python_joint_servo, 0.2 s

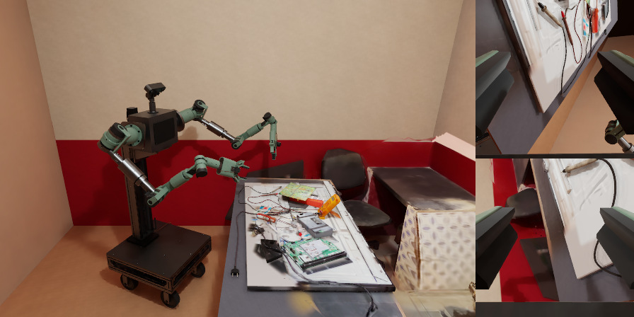R joints 139 -95 -78 -81 43 80 39, 707 -1 163, 45 77 -44, -3 -49 -87, 55. L joints 36 70 -111 -66 -67 99 -24, 740 372 163, 30 -83 -48, -2 -51 86, 56. Torso joints 640. Base. Head 0 40. Camera 1408 -1545 874, -41 84 -34, 90 44 0
right.servo_j([2.434, -1.663, -1.369, -1.414, 0.744, 1.389, 0.674])
right.gripper.move(0.055)
left.servo_j([0.623, 1.218, -1.937, -1.155, -1.171, 1.732, -0.425])
left.gripper.move(0.056)
torso.move(0.640)
base.move(0.000, 0.000, 0.000)
head.move(0.000, 0.697)

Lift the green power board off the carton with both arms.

left.gripper.move(0.055)
base.move(0.010, -0.001, -0.003)
